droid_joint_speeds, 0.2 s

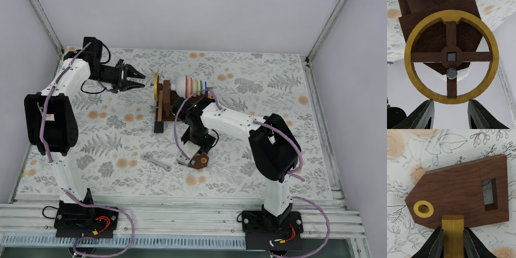R joints 46 109 80 -62 -1 -105, 232 -53 57, -4 1 -100, 48 88 -1, 15. L joints -1 114 95 -51 62 -94, 429 148 196, 14 -89 -44, 96 1 29, 30. Camera -188 -18 956, 49 -2 -87, 1 -100 3

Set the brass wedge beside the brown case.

[-0.91, 0.26, 0.35, -0.23, -0.45, -0.04, 1.00, 0.00, 0.00, 0.00, 0.00, 0.00, 0.00, 0.67]
